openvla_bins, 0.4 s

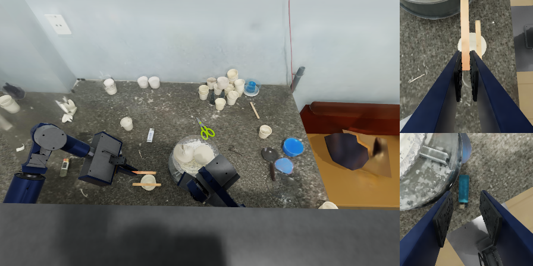R 35 212 677, 13 31 94, 87 42 -26, 33. L -250 146 708, 49 48 73, -2 84 -54, 8. Base. Head 0 57. Camera 780, 2 -54 -84

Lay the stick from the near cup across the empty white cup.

124 138 138 133 138 137 99 126 132 134 128 128 128 0 128 128 128 128 128
